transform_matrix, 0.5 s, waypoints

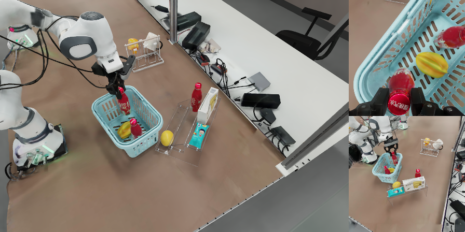R 407 -42 216, 5 -3 -100, -67 -74 -1, 30. Camera 308 -719 891, 30 52 -80, 87 -50 0
matrix: 0.742 -0.668 0.055 0.407 -0.667 -0.744 -0.033 -0.042 0.063 -0.012 -0.998 0.216; gripper: 0.030

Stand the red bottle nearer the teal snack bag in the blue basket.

matrix: 0.739 -0.672 0.059 0.413 -0.669 -0.741 -0.056 -0.049 0.082 0.002 -0.997 0.177; gripper: 0.000
